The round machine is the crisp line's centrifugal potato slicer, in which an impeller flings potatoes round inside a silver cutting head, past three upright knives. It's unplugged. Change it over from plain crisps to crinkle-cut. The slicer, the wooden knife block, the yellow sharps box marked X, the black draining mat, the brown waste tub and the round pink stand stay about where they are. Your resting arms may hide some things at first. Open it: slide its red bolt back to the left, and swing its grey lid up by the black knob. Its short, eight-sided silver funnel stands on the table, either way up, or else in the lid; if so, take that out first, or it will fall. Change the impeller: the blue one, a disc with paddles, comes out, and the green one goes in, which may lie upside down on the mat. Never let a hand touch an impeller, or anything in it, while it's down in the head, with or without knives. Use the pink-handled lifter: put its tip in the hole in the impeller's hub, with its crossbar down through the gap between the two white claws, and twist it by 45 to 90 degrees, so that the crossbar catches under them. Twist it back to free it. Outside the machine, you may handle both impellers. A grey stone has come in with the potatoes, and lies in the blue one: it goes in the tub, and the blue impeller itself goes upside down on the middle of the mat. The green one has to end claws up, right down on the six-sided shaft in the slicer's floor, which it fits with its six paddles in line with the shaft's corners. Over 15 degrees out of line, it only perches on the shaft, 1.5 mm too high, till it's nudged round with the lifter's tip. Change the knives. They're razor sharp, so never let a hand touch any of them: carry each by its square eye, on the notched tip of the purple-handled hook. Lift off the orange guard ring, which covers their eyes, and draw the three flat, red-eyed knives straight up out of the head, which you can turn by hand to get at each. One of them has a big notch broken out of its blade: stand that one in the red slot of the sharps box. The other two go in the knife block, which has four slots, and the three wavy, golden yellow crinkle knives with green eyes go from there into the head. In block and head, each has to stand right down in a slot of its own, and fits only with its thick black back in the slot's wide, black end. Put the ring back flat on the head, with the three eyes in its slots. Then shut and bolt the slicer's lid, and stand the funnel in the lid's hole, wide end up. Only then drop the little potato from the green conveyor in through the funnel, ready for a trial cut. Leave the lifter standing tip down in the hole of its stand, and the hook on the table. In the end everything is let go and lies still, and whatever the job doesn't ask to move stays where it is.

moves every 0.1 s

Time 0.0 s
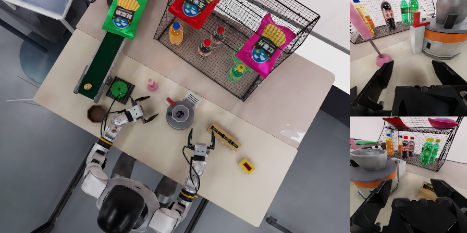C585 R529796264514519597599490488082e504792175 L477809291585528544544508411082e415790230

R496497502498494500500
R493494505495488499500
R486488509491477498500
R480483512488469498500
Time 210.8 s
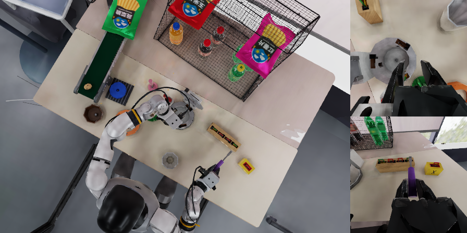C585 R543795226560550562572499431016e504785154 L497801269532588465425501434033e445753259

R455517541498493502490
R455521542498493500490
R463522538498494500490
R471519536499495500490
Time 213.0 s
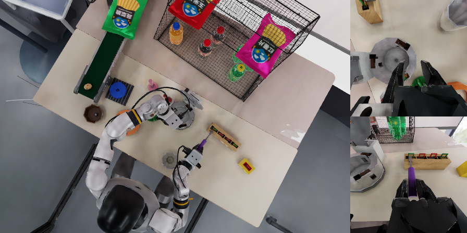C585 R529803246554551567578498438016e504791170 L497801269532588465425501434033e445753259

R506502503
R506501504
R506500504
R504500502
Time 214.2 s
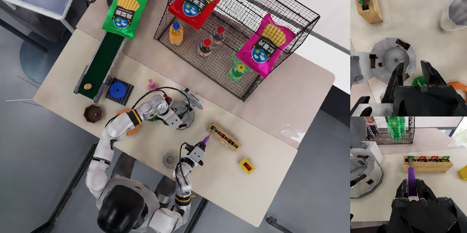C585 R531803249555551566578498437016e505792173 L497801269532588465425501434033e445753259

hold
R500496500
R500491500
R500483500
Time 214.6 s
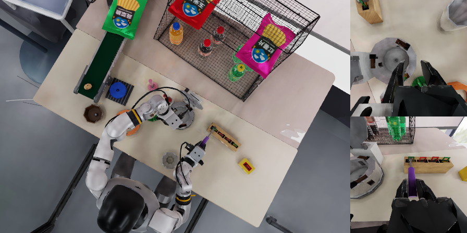C585 R531801249554551566578498438016e505792175 L497801269532588465425501434033e445753259

R500478499
R500473498
R500471497
R500481498
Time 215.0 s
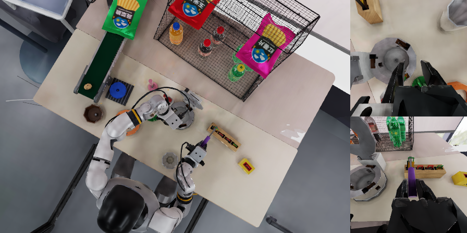C585 R531792249555551567578499437016e506792180 L497801269532588465425501434033e445753259

R500492498
R500500498
hold
hold
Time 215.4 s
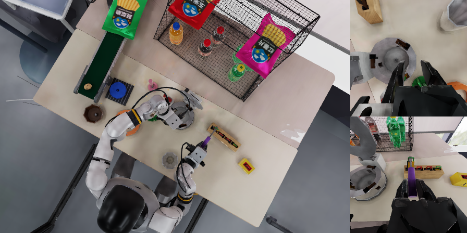C585 R531791248555551566578498437016e506792181 L497801269532588465425501434033e445753259

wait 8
R498499500500498500490
R497498500500496500490
R494496500500491500490
R492494500500488500490
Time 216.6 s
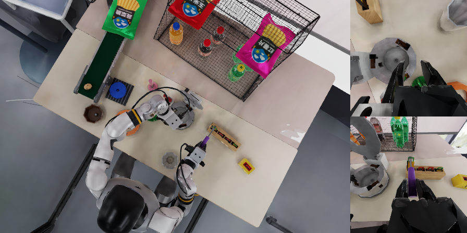C585 R530790249550551570582498443016e508791180 L497801269532588465425501434033e445753259

R487492500500482500490
R483491500500478500490e525487485
R481492499500476500490e528484481
R478494500500475502490
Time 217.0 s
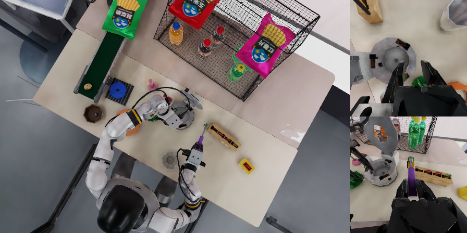C585 R524788249530551580594496467016e516787175 L497801269532588465425501434033e445753259

R479496501501476502490
R481498500501476501490
R483501500501477500490
R485503501501477500490
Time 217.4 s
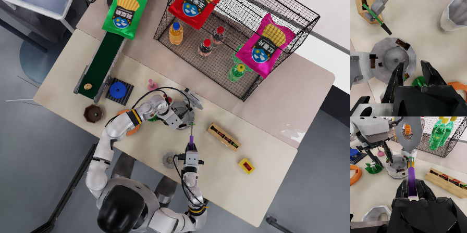C585 R515788248502552585600498498016e521782170 L497801269532588465425501434033e445753259

R487504501501480500490
R492504501501484500490
R496502501501490500490
R499501501501494499490
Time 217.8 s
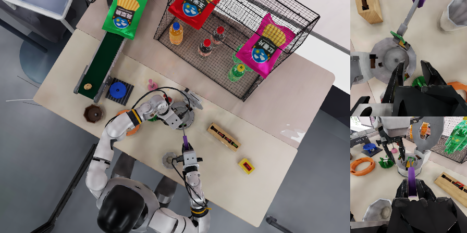C585 R510789248485552584598499518016e524778166 L497801269532588465425501434033e445753259

R503500501
R505500500
R506500500
R507499500
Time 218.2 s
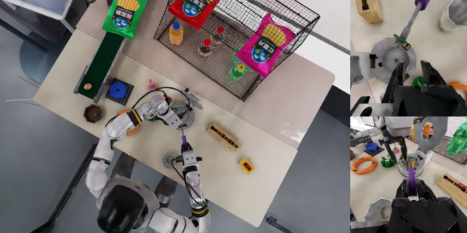C585 R509790248483552584598499520016e524777166 L497801269532588465425501434033e445753259

R507499500
R507499500
R506499501
R504499501
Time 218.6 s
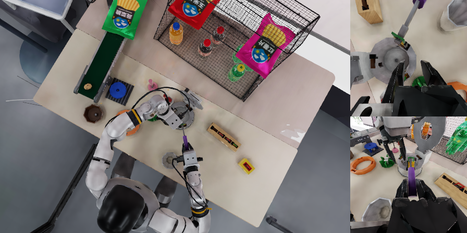C585 R510790248484552584598499519016e524777166 L497801269532588465425501434033e445753259

R503499500
Re503496498
hold
hold
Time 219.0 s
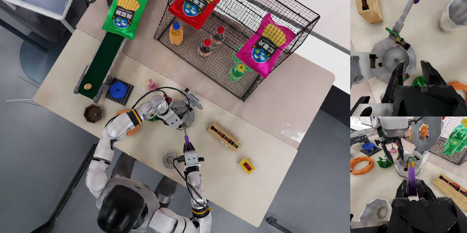C585 R512789248486551585598497518016e525776166 L497801269532588465425501434033e445753259

R496502500
R498502500
hold
hold
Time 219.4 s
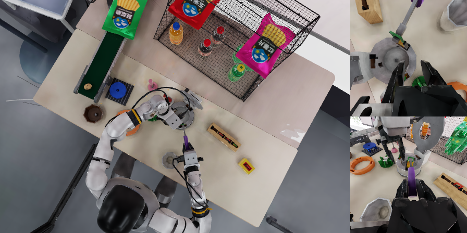C585 R511790248485552584598498519016e525776166 L497801269532588465425501434033e445753259

hold
hold
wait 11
R500502500
R501504499
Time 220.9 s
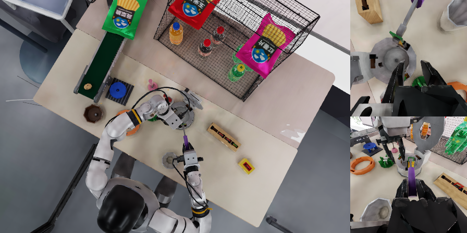C585 R511790248484551584598498519016e525776165 L497801269532588465425501434033e445753259

R501507499
R501509500
R500507500
R500504500
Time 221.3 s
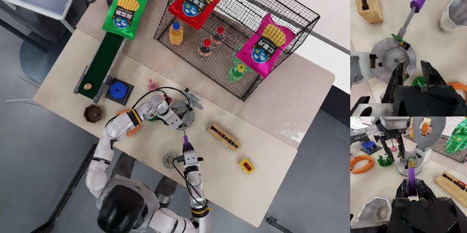C585 R511792248485552584598498519016e524777164 L497801269532588465425501434033e445753259

hold
hold
hold
hold
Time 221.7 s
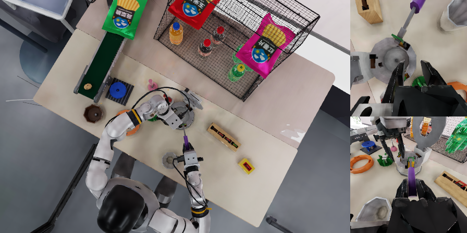C585 R511792248485551584598498519016e524777164 L497801269532588465425501434033e445753259

hold
hold
hold
R499507500
R499514500
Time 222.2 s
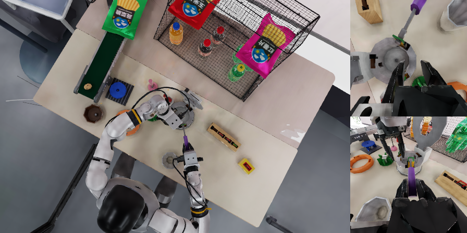C585 R511794248485552584598499519016e523777164 L497801269532588465425501434033e445753259

R500519501
R501518501
R500515501
R500512500
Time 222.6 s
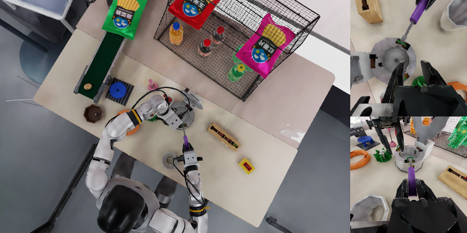C585 R511800248485552584598498518016e521778162 L497801269532588465425501434033e445753259

R500506500
R500503500
hold
hold
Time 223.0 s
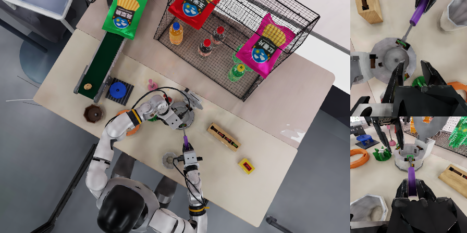C585 R511801248485552584598498518016e521778162 L497801269532588465425501434033e445753259

R500500495
R501500489
R503498484
R504496483
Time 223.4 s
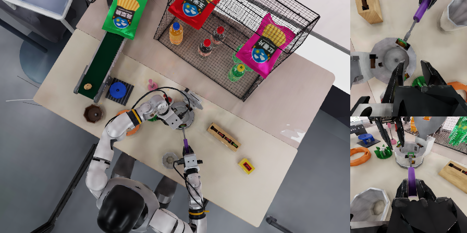C585 R512802244485552584598499518016e520777158 L497801269532588465425501434033e445753259

R503495489
R502494496
R501494501
R500498500
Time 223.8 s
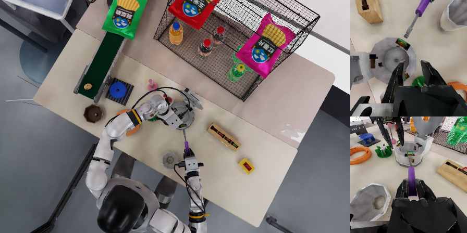C585 R512801242485552584598499518016e520776156 L497801269532588465425501434033e445753259

hold
hold
hold
hold
R508494498501503500490 L502498501500496495500
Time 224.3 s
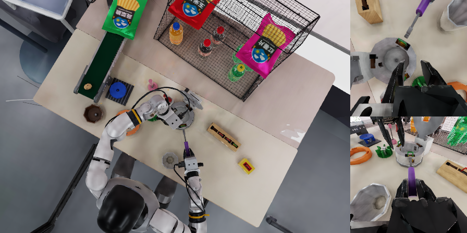C585 R512801242485551585598498518016e520775155 L497801270533588466426502433033e443754259

R515490496503506500490 L504496501499492490500
R528480492506511500490 L509492500497483480500
R537472490509515500490 L514488499496478472500
R544465489511518500490 L516484499497474468500
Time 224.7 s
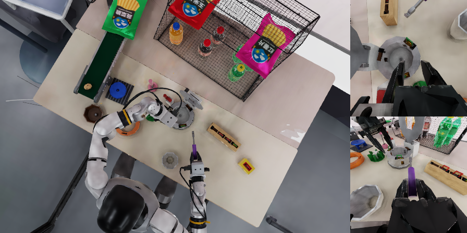C585 R522795239497547588600497505016e518773151 L499801271558577474444515419033e433758260

R546464489511519499490 L519480499497473467500
R546464488511519500490 L519480500496471470500
R546465487511519499490 L519481502495469472500
R538471489509515500490 L517484504493467475500
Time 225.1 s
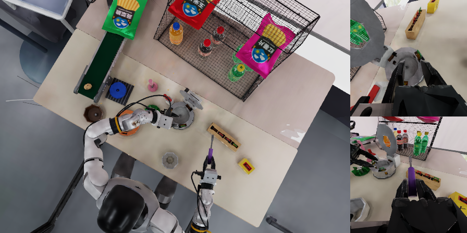C585 R537783235517535592599497483016e515772147 L505797272585552497483523404033e423767256

R531478491507512500490 L515486505491465478500
R518489494504507501490 L514488504489464482500
R510497496501504501490 L513490504488463486500
R504501498 L510495506486462492500
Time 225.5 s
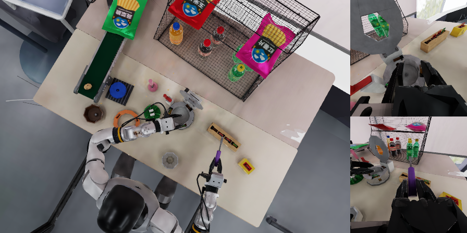C585 R542779233523531592597498476016e515772146 L510794273588536531530509405033e425778249

R503501499 L510498504484463496500
R503502499 L507502504481463501500
R502501499 L506506504480464505500
R502501499 L504513506479466512500
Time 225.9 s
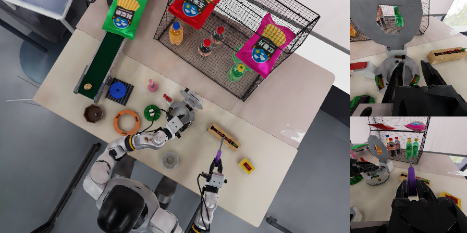C585 R543779233524531592597498475016e515772146 L514794275568546558568491427033e441782242

L506514503478469516500
L506518502477472521500
L506523500476473524500
L503524499479479522500
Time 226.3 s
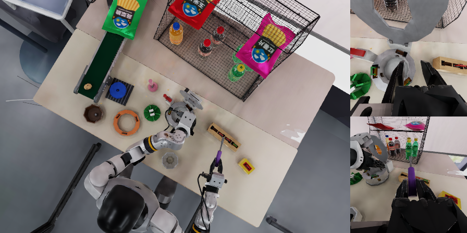C585 R543779233524532592597498475016e515772146 L518796277534572560590494456033e460773238

L500523497483484517500
L497517497490491510500
L498511496495496505500
L501505496
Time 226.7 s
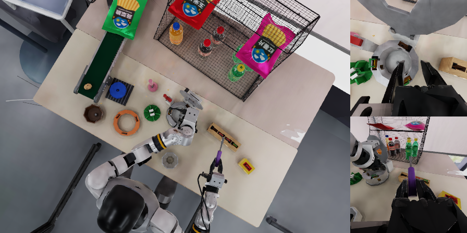C585 R543779233524532592597498475016e515772146 L517802278517583554595502468033e466763239

L503499497
L504498498
L504497498
L503498498
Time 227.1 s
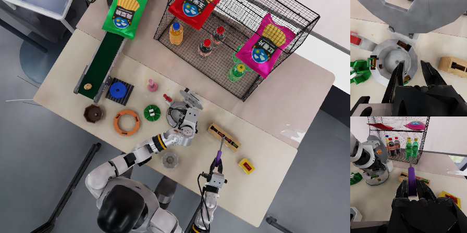C585 R543779233524532592597498475016e515772146 L517802277517583553595501468033e467763239

L502498499
hold
hold
hold
L501507501
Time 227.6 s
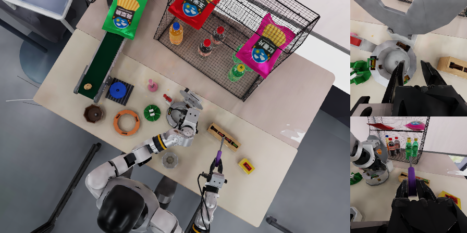C585 R543779233524532592597498475016e515772146 L518801277518582554595500467033e467763238

L502512501
L501517504
L501517507
L500511506
